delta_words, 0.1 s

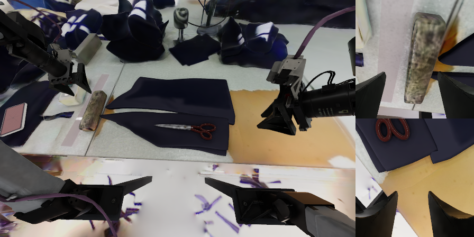R 256 273 131, -46 83 32, 59 2 81, 43. L -450 349 315, -3 98 20, 98 -1 19, 73. Camera 451, -1 90 44, 100 1 0

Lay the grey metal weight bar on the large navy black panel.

R right 0 open 1 L right 11 up 4 near 4 tipnear 1 cw 4 open 1
